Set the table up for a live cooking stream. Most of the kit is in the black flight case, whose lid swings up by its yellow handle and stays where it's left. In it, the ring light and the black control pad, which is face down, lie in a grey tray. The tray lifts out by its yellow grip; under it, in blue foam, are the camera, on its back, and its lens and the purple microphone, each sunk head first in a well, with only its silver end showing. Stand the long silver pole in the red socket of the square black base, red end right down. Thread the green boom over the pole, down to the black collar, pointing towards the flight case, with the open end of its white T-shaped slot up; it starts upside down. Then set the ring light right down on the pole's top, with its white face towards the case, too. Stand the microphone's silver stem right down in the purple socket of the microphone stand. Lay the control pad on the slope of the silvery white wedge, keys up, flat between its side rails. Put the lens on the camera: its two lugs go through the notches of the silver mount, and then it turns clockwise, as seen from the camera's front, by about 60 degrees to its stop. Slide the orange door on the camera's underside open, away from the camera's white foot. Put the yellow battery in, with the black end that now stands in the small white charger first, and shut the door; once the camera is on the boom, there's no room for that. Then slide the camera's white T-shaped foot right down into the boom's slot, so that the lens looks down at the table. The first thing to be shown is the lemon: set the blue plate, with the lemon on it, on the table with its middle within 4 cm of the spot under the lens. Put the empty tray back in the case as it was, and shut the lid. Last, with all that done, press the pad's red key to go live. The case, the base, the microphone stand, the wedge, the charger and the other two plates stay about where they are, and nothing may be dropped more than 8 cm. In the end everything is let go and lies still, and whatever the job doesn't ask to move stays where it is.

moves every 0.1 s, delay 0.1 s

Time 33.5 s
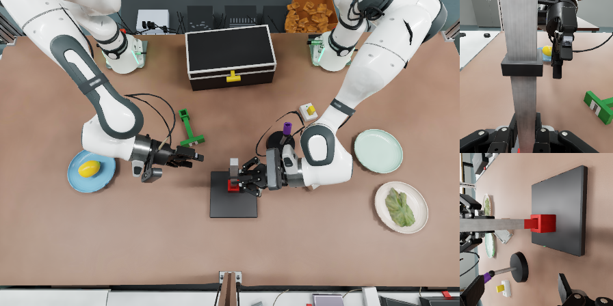C571 R474691309582557494443582499089e378588401 L501691292409542501501500600023e611608385

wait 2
L501508500
L501515500
L501519500
L500516500
L500514500
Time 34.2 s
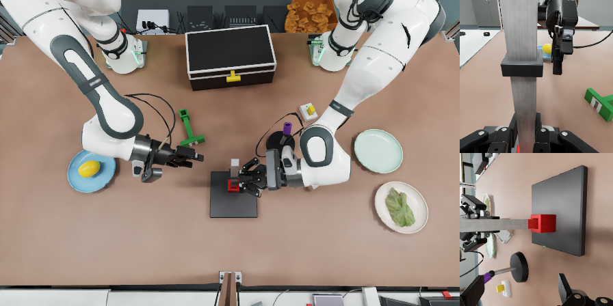C571 R474691309582557494443582499089e378588401 L502694293410543501501500600023e611609385

L500511499
L499510500
L499510500
L499510500
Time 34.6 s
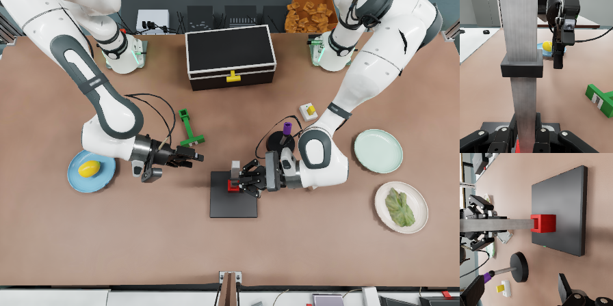C571 R474691309582557494443582499089e378588401 L502698293410543501501500600023e611611384

L499510500
L499508500
L499505500
L499503500
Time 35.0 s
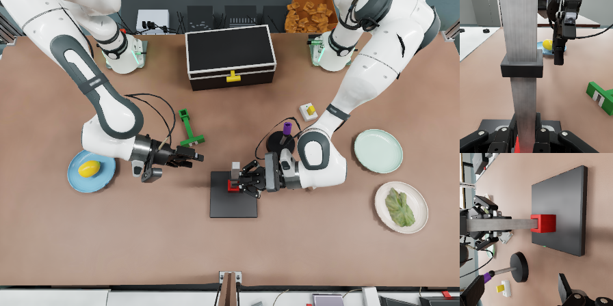C571 R474691309582557494443582499089e378588401 L502700292409542501501500600023e611613383

L499503500
L499503500
L499503500
L499503500
L499503500
L499503500
L499503500
L500503500
L500503501
L501503501
L501503501
L501503501
L501503501499501500527
L501503501500501500527
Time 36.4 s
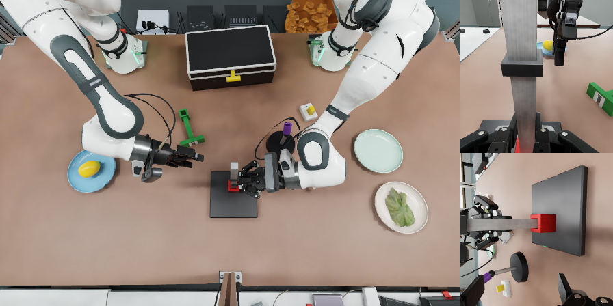C571 R474691309582557494443582499089e378588401 L501700292409542501501500600023e611613383

L501503501500500500527
L501502500500500500519
L501496499500500500506
L500492498
